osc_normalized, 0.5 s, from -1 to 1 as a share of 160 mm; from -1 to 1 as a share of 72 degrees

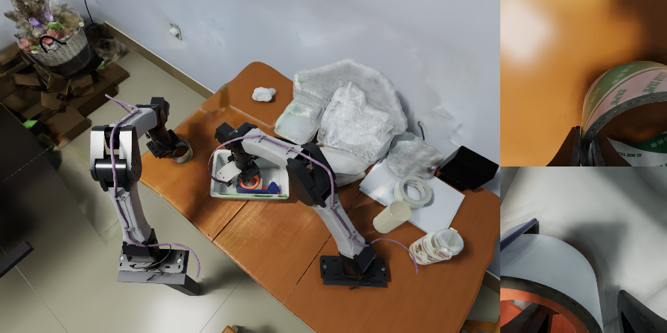R 307 39 30, -1 0 -100, 79 62 0, 45. L 376 318 39, 2 -1 -100, 66 -75 2, 7. Camera -165 -4 959, 48 2 -88, 4 -100 0

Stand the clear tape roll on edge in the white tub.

[-0.051, -0.033, 0.442, -0.001, 0.032, -0.044, 0.00, 0.000, 0.000, 0.000, 0.000, 0.000, 0.000, 1.00]
